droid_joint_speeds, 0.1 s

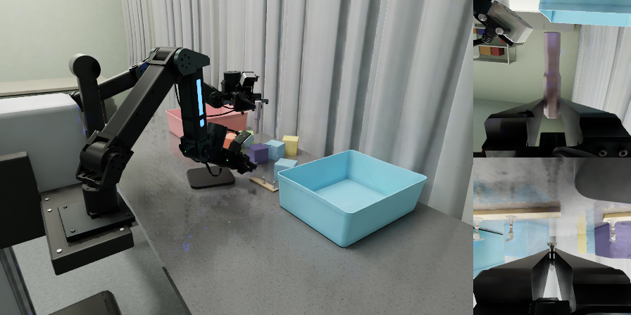R joints 24 140 56 57 24 12, 486 -109 51, 89 -5 -45, 6 100 0, 5. L joints -17 158 121 40 81 -7, 514 -86 244, -15 -99 1, 99 -15 -6, 22. Camera -80 -836 470, 52 76 -39, 82 -57 -1

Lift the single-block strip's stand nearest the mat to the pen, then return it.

[0.06, -0.09, 0.01, 0.28, 0.05, -0.14, 1.00, 0.00, 0.00, -0.01, 0.00, 0.00, 0.00, 1.00]
